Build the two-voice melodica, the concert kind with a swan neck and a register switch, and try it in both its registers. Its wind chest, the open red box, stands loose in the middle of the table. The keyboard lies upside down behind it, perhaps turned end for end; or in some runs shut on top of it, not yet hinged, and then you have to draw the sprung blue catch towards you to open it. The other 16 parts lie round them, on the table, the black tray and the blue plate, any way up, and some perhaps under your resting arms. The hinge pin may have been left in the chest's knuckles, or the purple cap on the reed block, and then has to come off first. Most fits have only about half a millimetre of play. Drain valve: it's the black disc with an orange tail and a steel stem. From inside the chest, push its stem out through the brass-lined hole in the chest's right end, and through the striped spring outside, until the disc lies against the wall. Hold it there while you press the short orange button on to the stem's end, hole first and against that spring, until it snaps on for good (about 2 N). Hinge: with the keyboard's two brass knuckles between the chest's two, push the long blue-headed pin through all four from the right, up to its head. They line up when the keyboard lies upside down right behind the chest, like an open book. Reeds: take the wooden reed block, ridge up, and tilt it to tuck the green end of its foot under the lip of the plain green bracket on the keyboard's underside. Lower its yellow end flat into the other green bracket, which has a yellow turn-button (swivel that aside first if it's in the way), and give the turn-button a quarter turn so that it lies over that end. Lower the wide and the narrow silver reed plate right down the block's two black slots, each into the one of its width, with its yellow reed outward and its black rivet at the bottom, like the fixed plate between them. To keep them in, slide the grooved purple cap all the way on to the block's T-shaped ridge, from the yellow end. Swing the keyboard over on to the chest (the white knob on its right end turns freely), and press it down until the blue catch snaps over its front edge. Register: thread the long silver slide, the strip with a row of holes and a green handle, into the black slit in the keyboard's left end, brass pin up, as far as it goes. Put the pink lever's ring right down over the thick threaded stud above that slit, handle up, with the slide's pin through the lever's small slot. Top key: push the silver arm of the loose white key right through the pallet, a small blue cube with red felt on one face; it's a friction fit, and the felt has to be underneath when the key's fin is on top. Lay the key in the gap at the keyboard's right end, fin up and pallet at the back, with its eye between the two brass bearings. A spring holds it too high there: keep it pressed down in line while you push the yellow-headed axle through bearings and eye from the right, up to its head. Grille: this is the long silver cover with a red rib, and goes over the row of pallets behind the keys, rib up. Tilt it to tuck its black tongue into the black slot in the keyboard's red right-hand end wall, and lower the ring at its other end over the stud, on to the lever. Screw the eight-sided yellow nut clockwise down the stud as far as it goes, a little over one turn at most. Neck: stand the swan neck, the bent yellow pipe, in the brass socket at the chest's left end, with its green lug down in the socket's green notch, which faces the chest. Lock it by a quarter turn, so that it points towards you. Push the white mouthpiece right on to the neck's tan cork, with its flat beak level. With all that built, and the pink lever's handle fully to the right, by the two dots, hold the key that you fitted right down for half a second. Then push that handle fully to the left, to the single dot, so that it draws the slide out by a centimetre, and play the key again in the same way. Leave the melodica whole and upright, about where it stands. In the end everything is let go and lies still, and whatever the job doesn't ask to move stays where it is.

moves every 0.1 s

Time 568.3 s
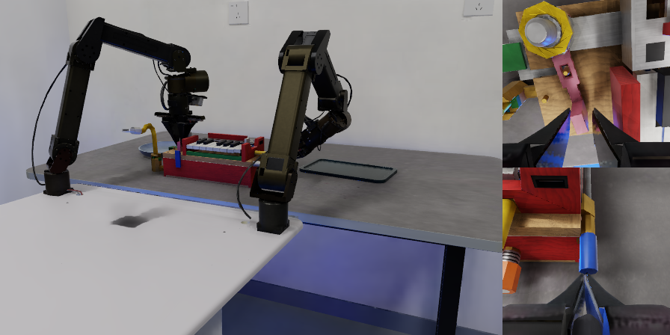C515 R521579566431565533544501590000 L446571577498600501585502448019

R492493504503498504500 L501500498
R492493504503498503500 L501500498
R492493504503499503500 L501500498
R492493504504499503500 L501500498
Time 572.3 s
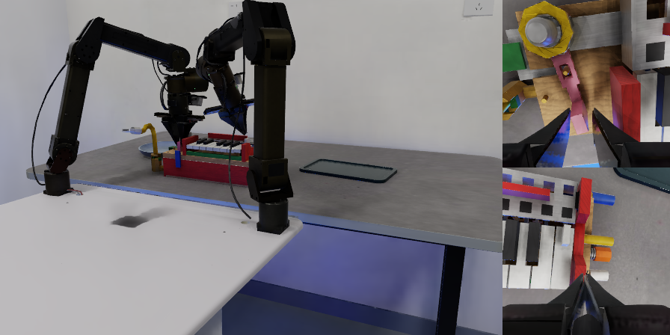C515 R494555549536588531589479459000 L446571577499600500585501448019

R496495504523516497500
R496496504523516498500
R496497504524515499500
R496496504524513500500
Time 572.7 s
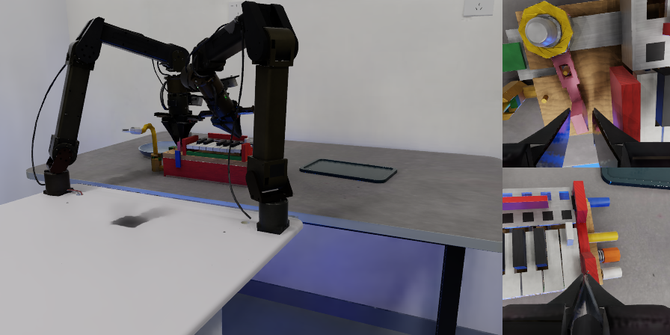C515 R490557548543579544581489442000 L446571577499600500585501448019

R499494506518509500500
R502495507512506500500
R503497506509504499500
R502499505507503498500
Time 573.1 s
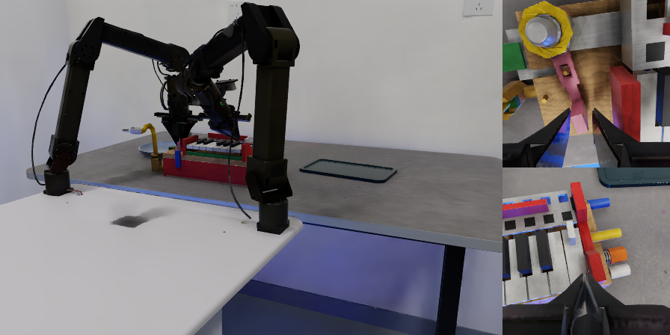C515 R489559548544575549577496436000 L446571577499600500585501448019

R502499505507503498500
R503500505507502498500
R503498505507502498500
R503494506507502498500
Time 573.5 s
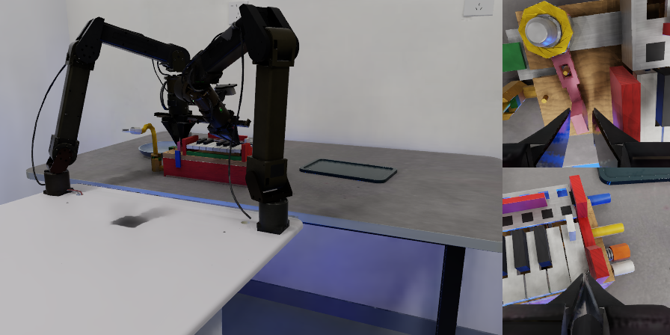C515 R489561548545574550576498435000 L446571577499600500585501448019

R503492506506502498500
R504492505505501498500
R504493505504501498500
R504493505504501498500
R504492505504501498500
R504493504504501498500
R504493504504501498500
R504493504504501498500
R504493504504501498500
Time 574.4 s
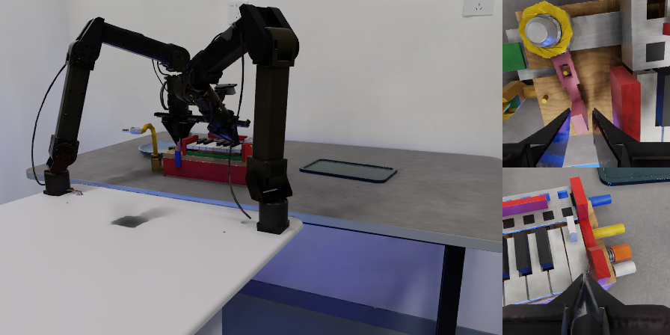C515 R489561548545574551576499435000 L446571577499600500585501448019

R504493505504501498500
R503494504503501498500
R502496503
R502497502
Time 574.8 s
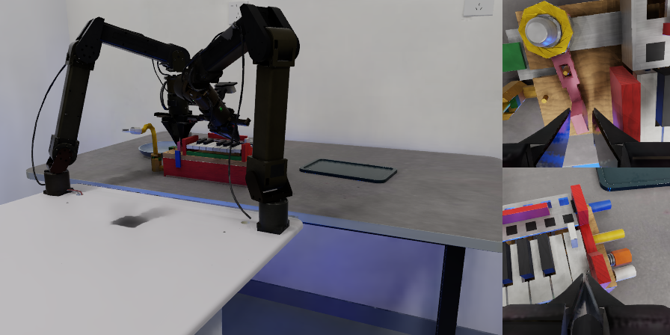C515 R489560549545572552575500434000 L446571577499600500585501448019

R502498501
R502498501
R502498501
R502498501
R502498501
R501499501
hold
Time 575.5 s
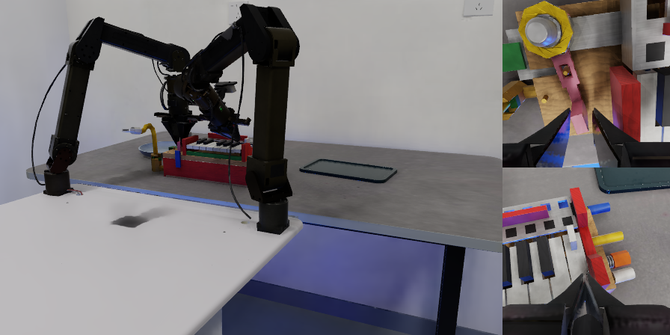C515 R490560549546571553575500434000 L446571577499600500585501448019

hold
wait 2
R500507501
R500514502
R499511502
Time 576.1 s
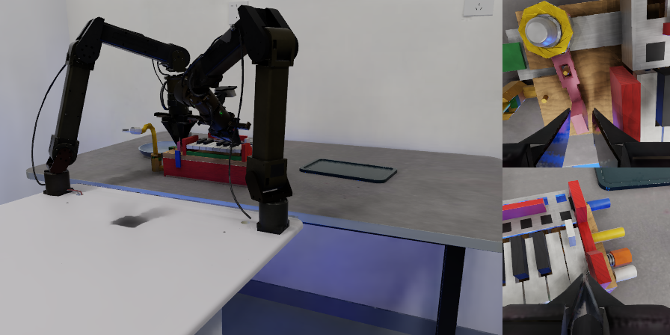C515 R490563549547571552575499434000 L446571577499600500585501448019

R499508502
R499508502
R499509501
R499509501
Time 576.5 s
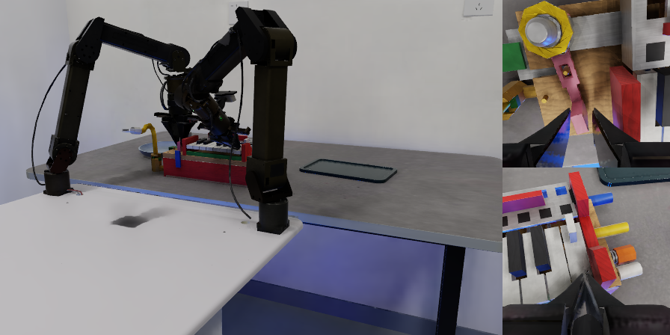C515 R490566549547571553575500434000 L446571577499600500585501448019

R499509499499499501500
R498508498497499501500
R498506498497499501500
R498508496496499502500
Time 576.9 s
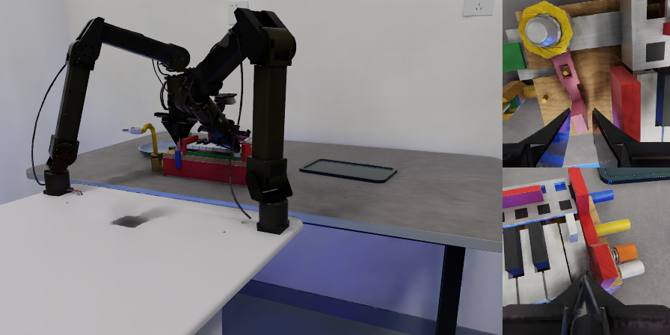C515 R490567549547571553575499434000 L446571577499600500585501448019

R497511495495498502500
R497512494495498502500
R497511495495498502500
R497510495495499503500
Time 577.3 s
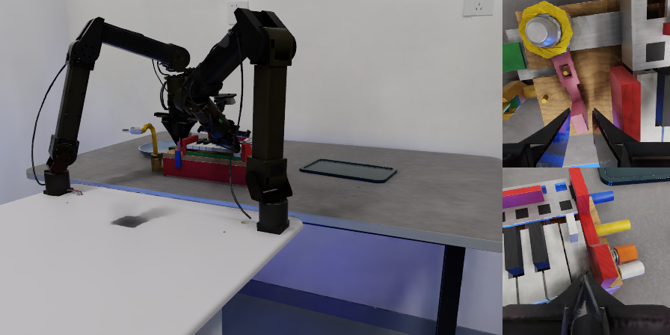C515 R490567549547570553575499434000 L446571577499600500585501448019

R497510495494499503500
R496510495494499503500
R496511494495498503500
R496511494495498503500
R496510495495499503500
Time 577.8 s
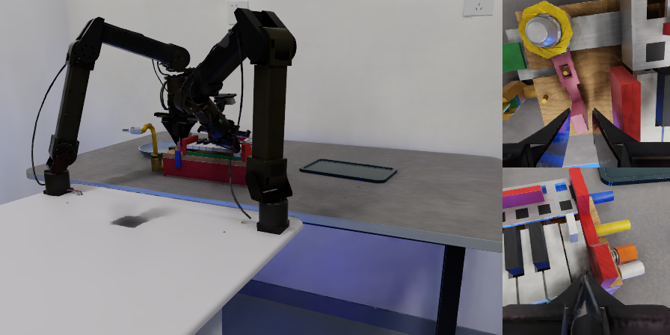C515 R490567549547570553575499434000 L446571577499600500585501448019

R497510495494499503500
R497511495494499503500
R497511494495499503500
R496511494495499503500
R496510495495499503500
R497510495495499503500
R497510495495499503500
R497510495495499503500
R497510495495499503500
R496510495495499503500
R496510495495499503500
R496510495495499503500
R496510495495499503500
R496510495495499503500
R497510495495499504500
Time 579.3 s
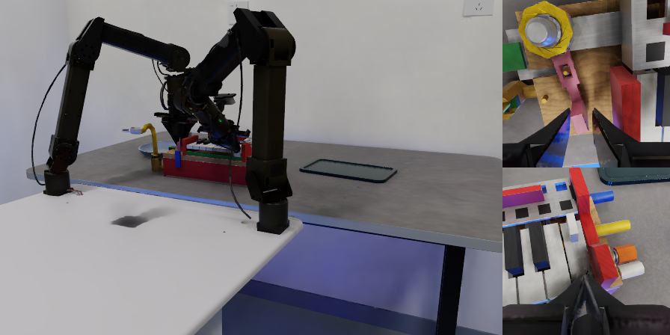C515 R490567549547570553575499434000 L446571577499600500585501448019

R497510495495499504500
R496510495495498503500
R496510495495498503500
R496510495495499503500
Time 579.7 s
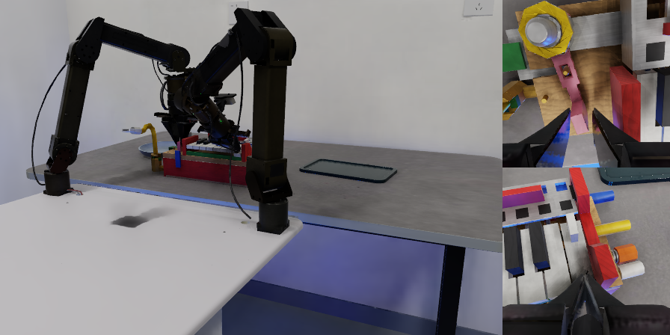C515 R490567549547570553575499434000 L446571577499600500585501448019

R497505497497499502500
R498500499499499502500
R498495500500500502500
R499491501500500501500
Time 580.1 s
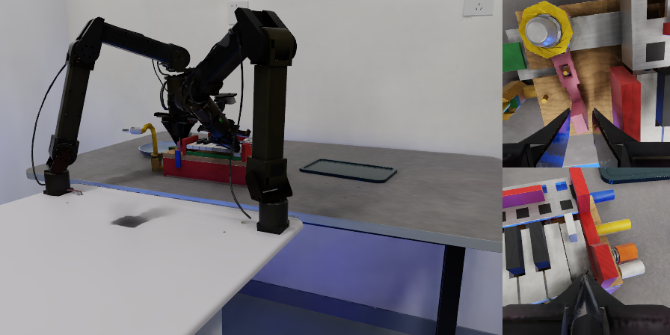C515 R489567549546571553575499434000 L446571577499600500585501448019

R500486501
R501482500
R501488499
R501495499
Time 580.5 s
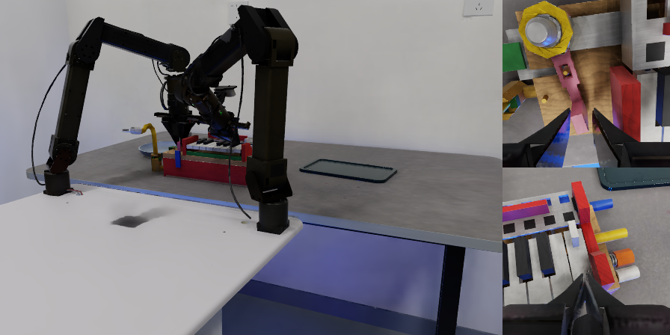C515 R489562549546571553575500434000 L446571577499600500585501448019

R501498500
R500498501
R500498501
R500498500
R500497500
R500497501
R500498501
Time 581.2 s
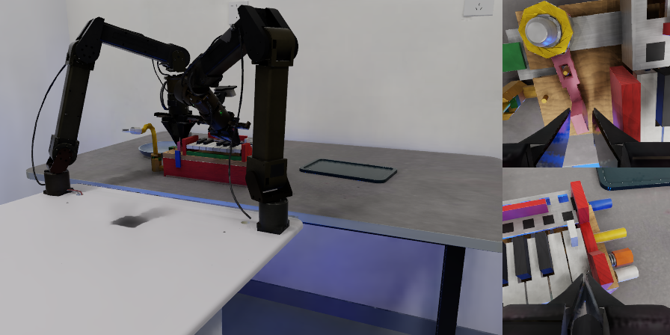C515 R490562549546572552575499434000 L446571577499600500585501448019

R500498501
R500498501
R500498501
R500498501
R500498501 L495500502
R500498501 L491500504
R500498501 L488499507
R500498501 L487499510
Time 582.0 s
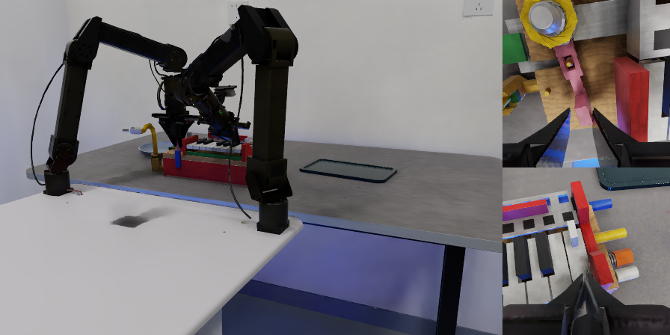C515 R489562549546572552575499434000 L444571576500600497585498447019

L491499509503500501500
L491500509503500501500
L490500510503500502500
L490499511503499502500
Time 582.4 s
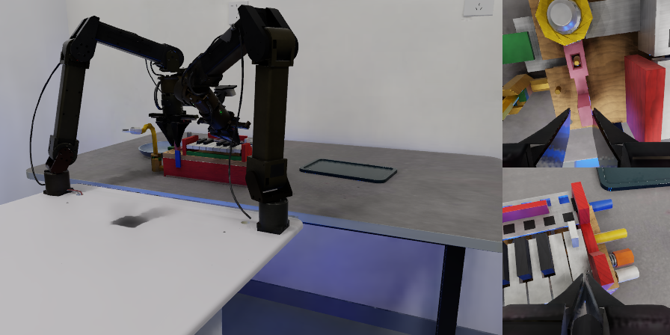C515 R489562549546572553575500434000 L442571577501600497585498447019

L490499510504500502500
L490500510504500502500
L490500510503500502500
L490500510503500502500
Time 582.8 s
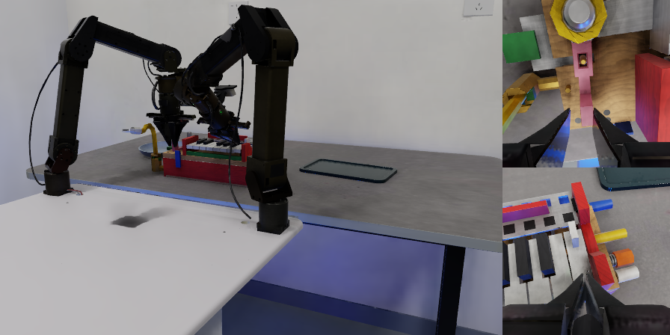C515 R489562549546571553575500434000 L440571578500600497585498447019

L493499509503500502500
L495499507503500502500
L496499507504499502500
L496499507504499501500
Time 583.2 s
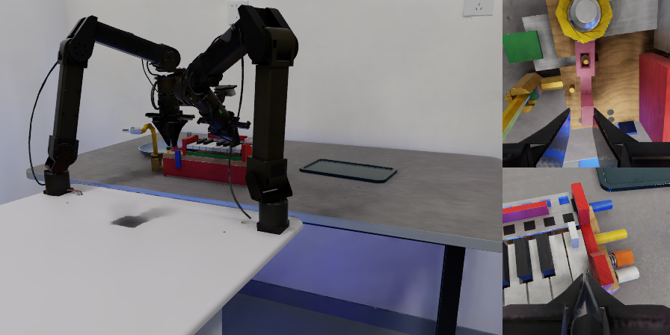C515 R489562549546571553575500434000 L439571579500600497585498447019

L496499507504499501500
L496499507503500502500
L496500507503500502500
L496500507503500502500
L496500507503500502500
L496500507503499502500
L496500507503499502500
L496500507503499502500
L496500507503499502500
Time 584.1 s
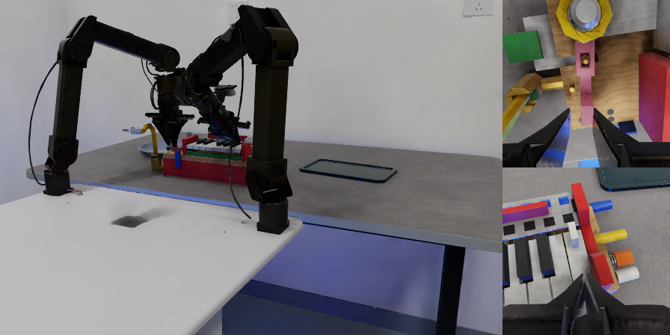C515 R490562549546571553575500434000 L439571579501600497585498447019

L495500508503499502500
L495500508503500502500
L496500507
L496499506
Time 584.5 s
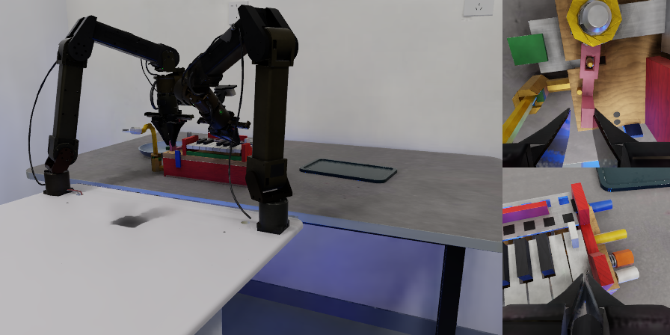C515 R490562549546571553575500434000 L438571580500600499585499447019

L495499506
L495500507
L495500507
L495499507
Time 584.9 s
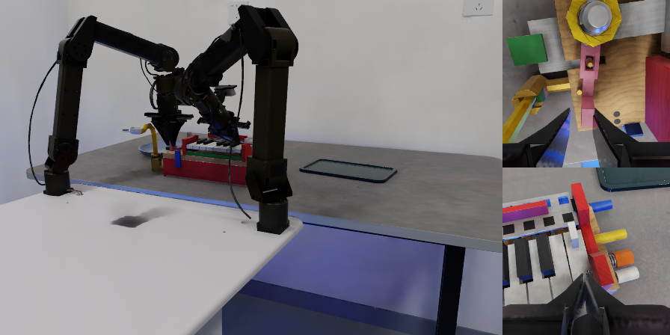C515 R490562549546571553575500434000 L438571580501600497585498447019

L495500507503499502500
L495500507503499501500
L495500507503499501500
L494500506503499502500
L494499506503500503500
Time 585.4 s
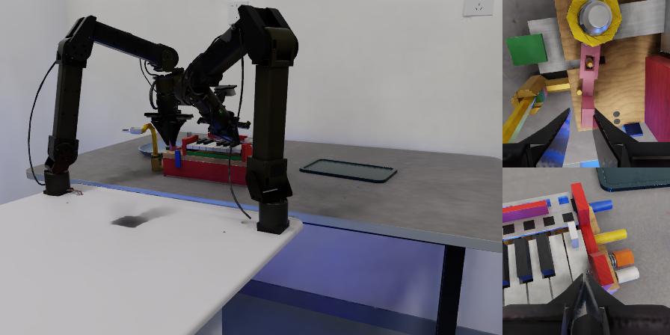C515 R490562549546571553575500434000 L438571580501600497585497447019

L494499506503500502500
L495500507503500502500
L495500507503499502500
L495499507503499502500
L495499507503499502500
L495500507503499502500
L497500504502500501500
L500500501501500501500
L500492501
L500484501
L499477500
L498475499
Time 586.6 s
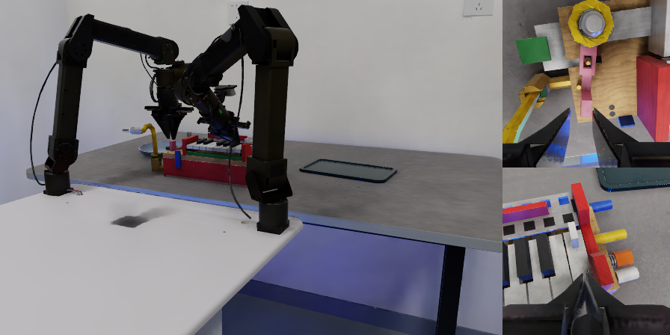C515 R490562549546571553575500434000 L439565581501600498585498447019

L498484500
L497494500
L498500500
hold
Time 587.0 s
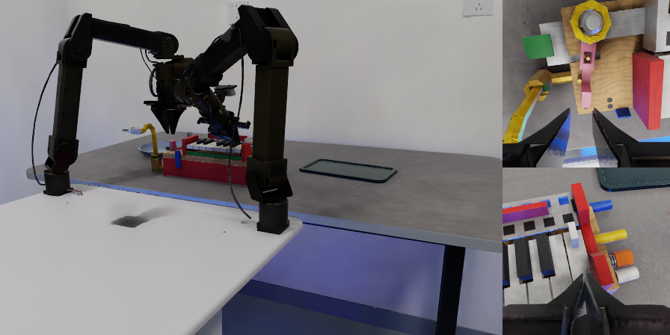C515 R490562549546571553575500434000 L439562580501600498585498448019

hold
R500506499
R500512499
R500510500
R499508501
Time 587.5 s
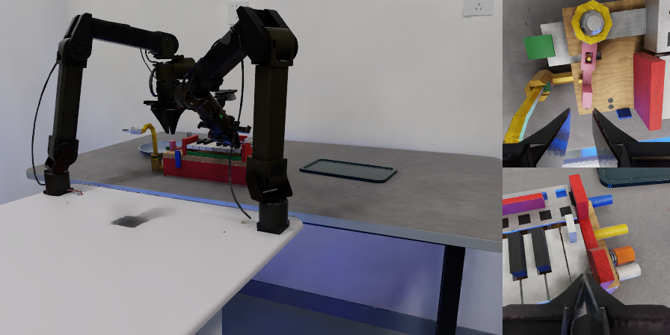C515 R490565549546571553575500434000 L438562581501600498585499448019

R499509501
R499507500
R499507498
R499508497498499501500
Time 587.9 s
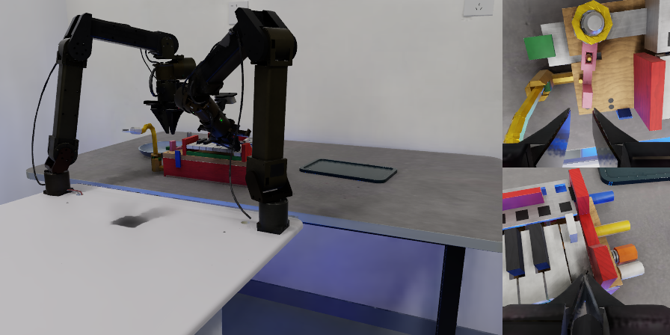C515 R490567549546571553575500434000 L438562581500600498585499448019

R498507497497499501500
R497508496496499501500
R497511495495499502500
R497512494495499502500
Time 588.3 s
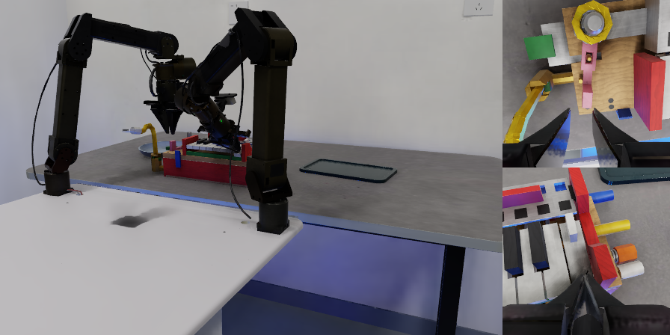C515 R490567549547571553576499434000 L438562581500600498585499448019

R496512494495499502500
R497511495495499503500
R497511495495499503500
R495511495495499503500
R496511494495499503500
R496511494495499503500
R496511495495499503500
R496511495495499503500
R496511494495499503500
R496511494495499503500
R496511495495499503500
R496511495495499503500
R496511495495499503500
R496511494495499503500
R496511494495499503500
R496510495495499503500
R496510495495499503500
R496510495495499503500
R496511495495499503500
R496510495495499503500
R496510495495499503500
R496510495495499503500
R496510495495499504500
R496511495495499503500
R495511495495499503500
R495510495495499503500
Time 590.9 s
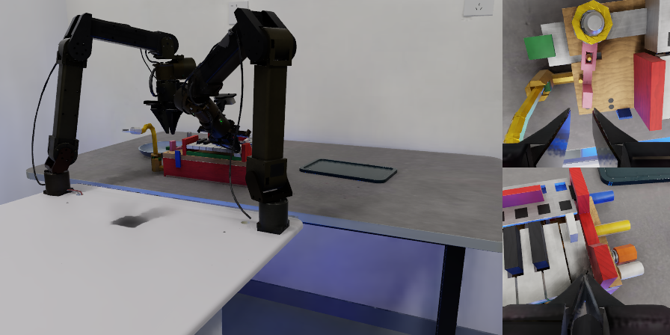C515 R490567549547570553576498435000 L438562581500600498585499448019

R497504497498500503500
R498499500500500502500
R498493500
R499487500501500501500
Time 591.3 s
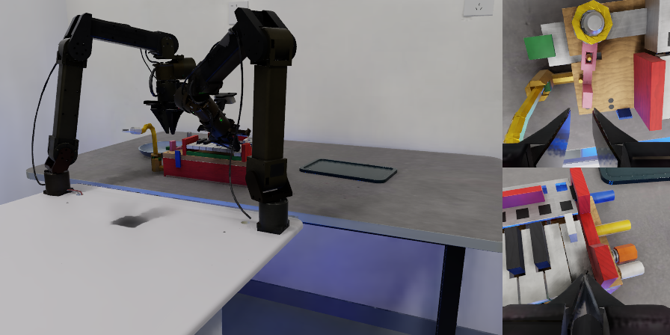C515 R489566549546571553576499435000 L438562581500600498585499448019

R500481500
R501478499
R501485499
R501494499
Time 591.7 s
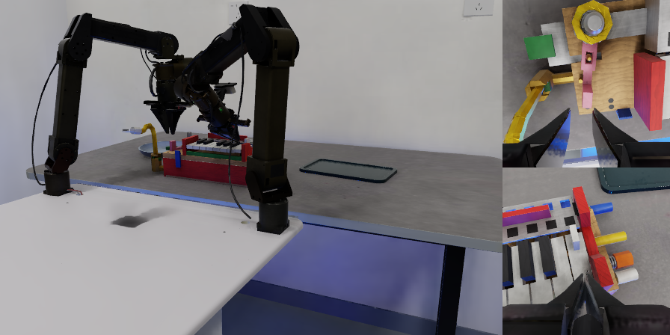C515 R489560549546571553576500435000 L438562581500600498585499448019

R501498499
R501498500
R500498500
R500498500
R501498500
R501498500
R501498500
R500497500
R500497500
R500497500
R501498500
R501498500
R500488499 L499488500
R499479497 L499476500499500499500
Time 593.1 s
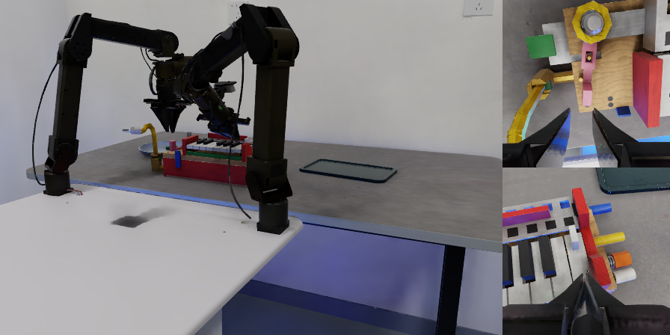C515 R489558549546571553576500435000 L438559581501600499585499448019

R499475493498496501500 L492472498497504496500
R501477489495492502500 L485475495494508495500
R501481487494487503500 L478479495494513491500
R500484486493484502500 L476483494494516487500
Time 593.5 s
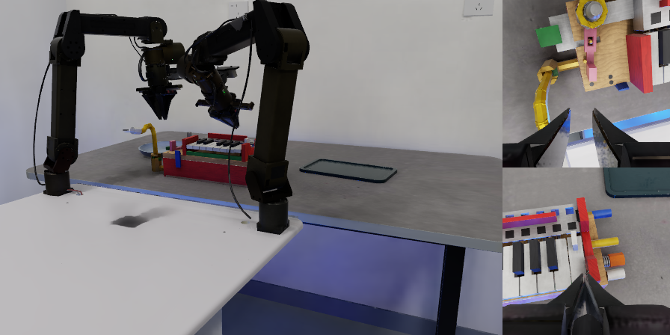C515 R489550545537575554583500444000 L432550580509599493579489440019

R499485487494482502540 L475486494496517485540
R499485488495482502540 L477486494498518484540
R499485488497482502540 L478486494501518483527
R499486488498482501530 L479486494503517483509
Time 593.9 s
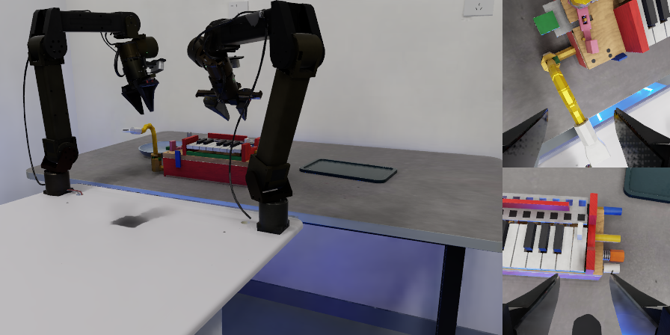C515 R489544540522579557593501463049 L421545578525596488563475427059

R499485489499481501516 L480486495506516483500
R498485490500481501506 L480486495508516482500
R498486490501481500500 L481486495510516483500
R498486490502481500500 L482486495511515483500
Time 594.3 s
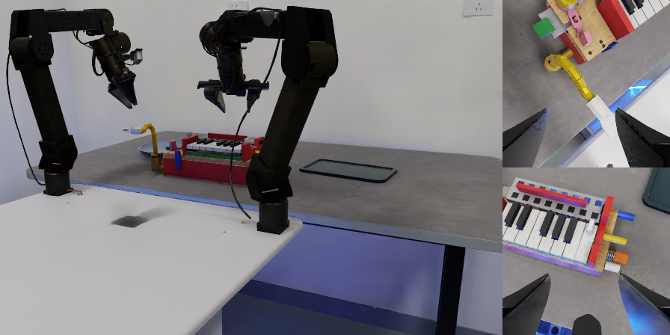C515 R489538536507579561599503486059 L412541578542591493545472415060

R498485490504481500500 L483486495513514484500
R497485491505482500500 L484486495514513485500
R497490495504488500500 L492490496510510490500
R497490497504489500500 L494491496510508491500
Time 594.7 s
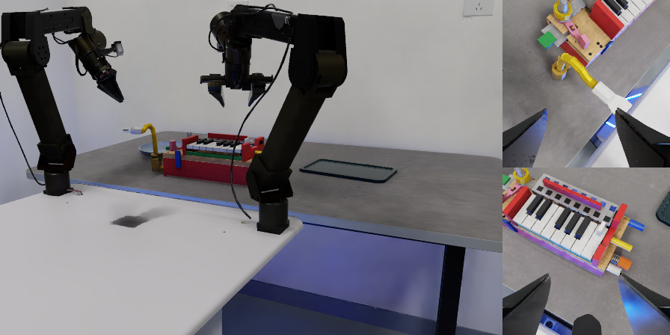C515 R489534532495577563600502504059 L405537577553585500532480407060

R497490496504489500500 L492491497511507491500
R497488496505489500500 L492490497511507491500
R497491498504493501500 L497493497507506494500
R497492499504494501500 L499494497506505495500
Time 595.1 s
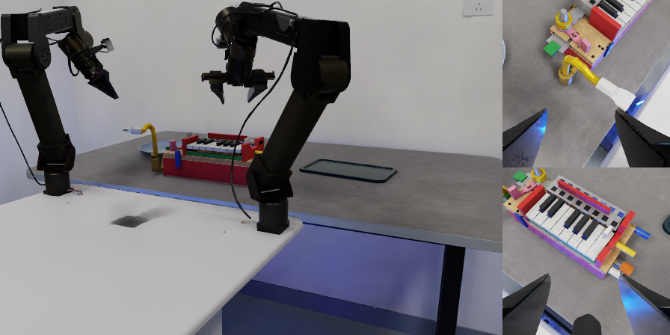C515 R489532531489575565599501515059 L402535577558581506526489404060

R498492499504494501500 L498494497507504494500
R498492498505494501500 L497494497507504494500
R497492498505494500500 L497493497507504494500
R497491498504494500500 L498493497507504495500
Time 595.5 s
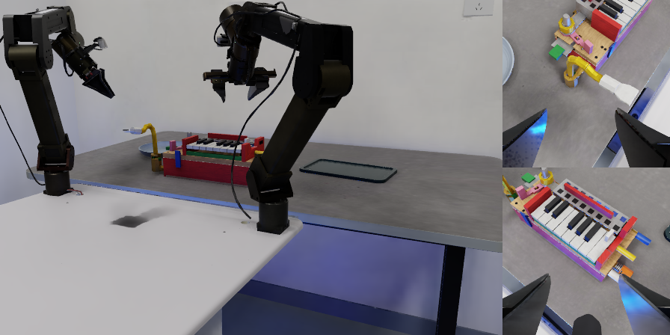C515 R489531529486573567598500521059 L399534577561578511523496403060

R497492499504494501500 L499493497507504495500
R498493500503496501500 L501495498504503496500
R498495501502498501500 L503496498502502496500
R498495501 L504497498501501497500
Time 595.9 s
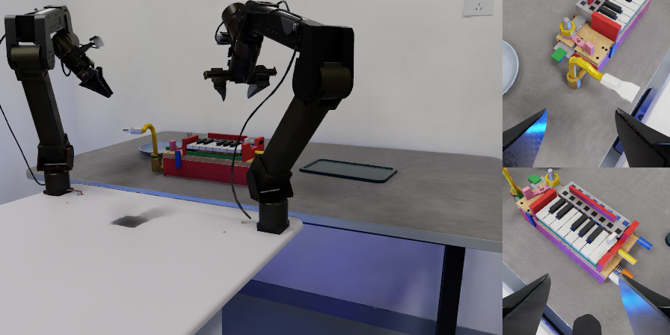C515 R489530529483572567597499525059 L398533576563577513520500402060

R498496501 L504497498501501497500
R498496501 L503497498501501497500
R498497501 L504497499501501497500
R498497501 L504497499501501497500
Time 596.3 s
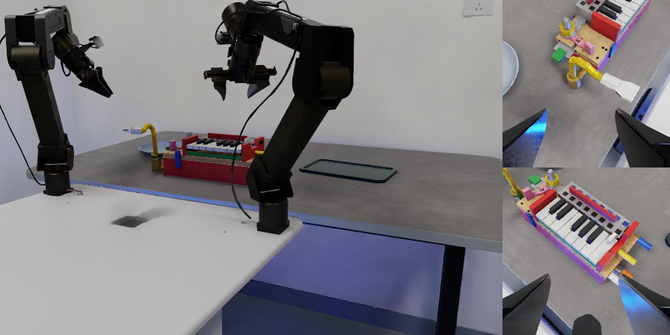C515 R489529529483572567597499525059 L398533576563577513520500402060

R498497501 L504497499501500497500
R498497501 L504497499501500497500
R498497501 L504496499500501497500
R498497501 L504496499500501497500
R498497501 L504496498501500497500
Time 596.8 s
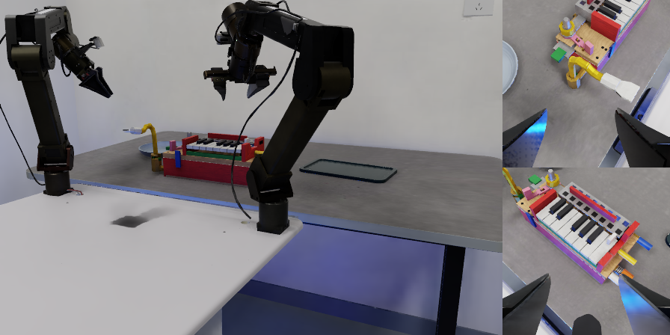C515 R489529529483572567597499525059 L398533576563577513520500402060

R498497501 L504496498501500497500
R498497501 L504497499501501497500
R499497501 L504497499500501497500
R499498500 L504497499501501497500
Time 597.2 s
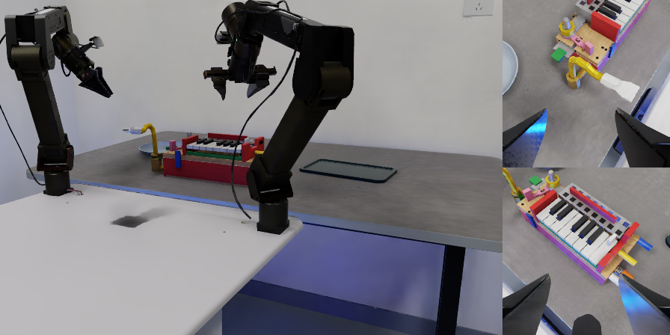C515 R489529529483572568597499525059 L398533576563577513520500402060

R499498500 L504496498501501497500
R499498501 L504496499501501497500
R499498501 L504496499501500497500
R499498501 L504496499501500497500
R499498501 L504496499501500497500
R499498501 L504497499501501497500
R499498501 L504497499501501497500
L503498499
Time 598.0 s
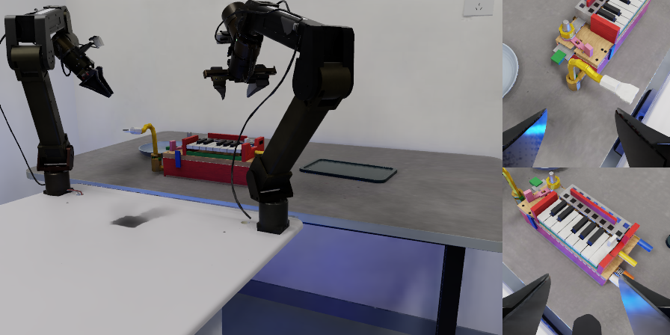C515 R488529529483571568597499525059 L399533576564576513520500402060

L502498499
L502498499
L502498499
L501499499
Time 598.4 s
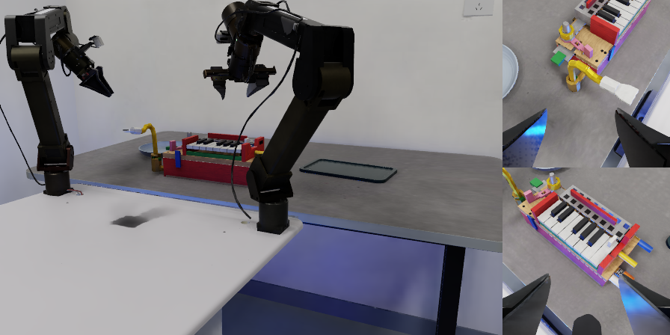C515 R488529529483571568597500525059 L399533576564576513519500402060

done
